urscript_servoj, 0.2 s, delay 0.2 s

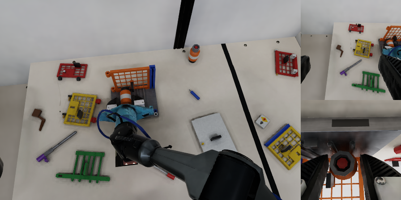R joints 51 122 -76 -74 39 -70, 424 24 33, 76 0 -65, 0 100 1, 47. L joints -1 42 -69 -2 70 0, 207 282 340, 79 -4 -61, -2 -100 4, 97. Camera 119 -21 686, 41 -5 -91, -13 -99 0
servoj([0.8967, 2.1312, -1.3246, -1.2908, 0.6760, -1.2241]) # right
rq_move(132) # right
servoj([-0.0217, 0.7308, -1.2039, -0.0342, 1.2196, 0.0050]) # left
rq_move(1) # left

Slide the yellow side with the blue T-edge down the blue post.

servoj([0.8969, 2.1303, -1.3282, -1.2951, 0.6769, -1.2252]) # right
rq_move(125) # right
